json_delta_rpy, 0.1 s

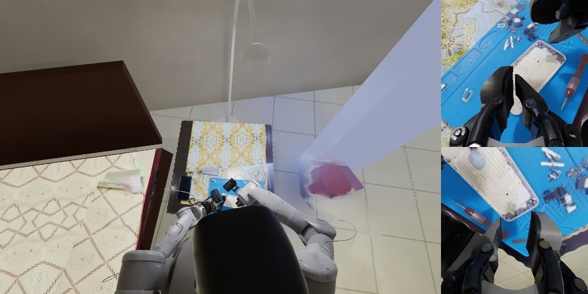R 324 -88 71, 9 7 -99, 68 -74 1, 29. L 330 5 68, 50 -77 -39, -84 -54 0, 0. Camera 65 30 1277, 43 0 -90, 2 -100 0

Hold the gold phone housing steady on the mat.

{"left": {"position": {"x": 0.1, "y": 0.1, "z": 0.4}}}
